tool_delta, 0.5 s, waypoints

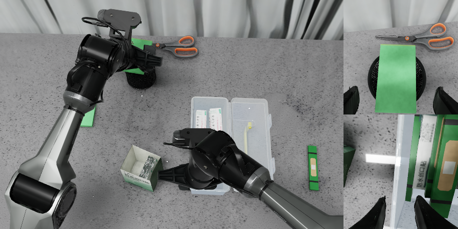R 26 811 233, -15 99 5, 99 15 6, 28. L -112 695 515, 12 75 65, 98 0 -19, 75. Camera 859, -2 89 45, 100 2 0

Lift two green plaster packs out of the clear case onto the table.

R501500501501498502501 L500500500501500500499
